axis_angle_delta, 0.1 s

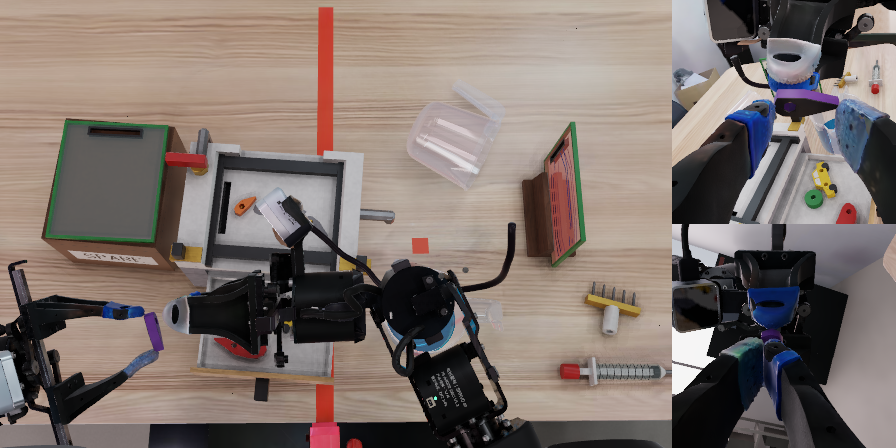R 157 120 282, -5 100 0, 30 1 -95, 0. L 143 143 273, 26 -97 5, -92 -26 -29, 31. Camera 44 -13 896, 29 0 -96, -1 -100 0

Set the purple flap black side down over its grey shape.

left position: 0.0 -0.2 0.2; rotation: -0.89 -0.22 -0.39 0.6; gripper: 2.1
